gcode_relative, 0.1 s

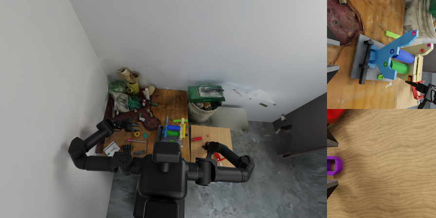R 278 -412 -8, 22 -5 -97, 19 98 -1, 49. L 339 251 221, 15 -76 -63, -98 -20 0, 30. Camera -85 14 1424, 47 2 -88, 9 -100 2

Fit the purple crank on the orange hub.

T1 G91 G1 X1.0 Y0.4 Z-2.8 A0.0 B0.0 C0.0 S49.5
T2 G91 G1 X0.0 Y0.0 Z0.0 A0.0 B0.0 C0.0 S30.4
